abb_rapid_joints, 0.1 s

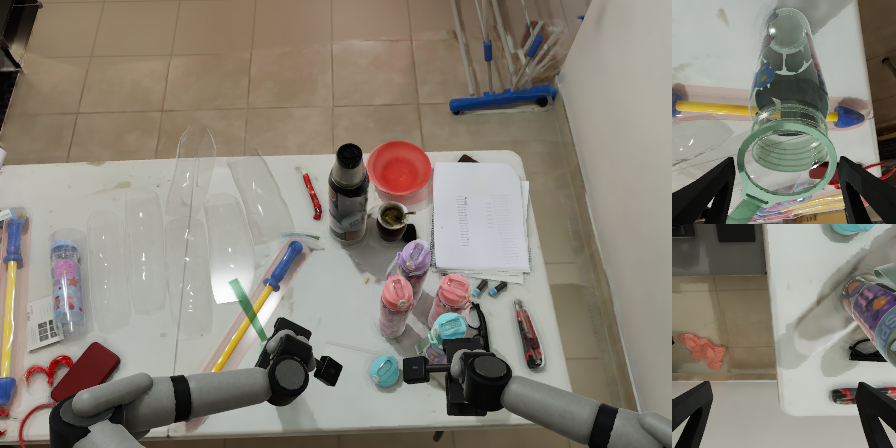R joints -53 73 -75 -141 -6 59 -58, 297 -185 229, -3 -1 -100, 100 -2 -3, 89. L joints -65 51 -90 -126 -38 54 -77, 354 160 219, 12 31 -94, -93 38 0, 67. Camera 20 31 1354, 48 1 -88, 0 -100 -1
T_ROB_R: MoveAbsJ [-53.5,72.9,-74.9,-140.9,-5.9,58.9,-57.8], vmax, fine, tool0;
T_ROB_R: g_MoveTo 89.2;
T_ROB_L: MoveAbsJ [-64.7,51.3,-90.5,-126.5,-38.3,54.4,-77.4], vmax, fine, tool0;
T_ROB_L: g_MoveTo 66.5;

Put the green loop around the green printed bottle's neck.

T_ROB_L: MoveAbsJ [-64.2,52.5,-89.7,-126.5,-37.6,53.4,-76.6], vmax, fine, tool0;
T_ROB_L: g_MoveTo 59.7;
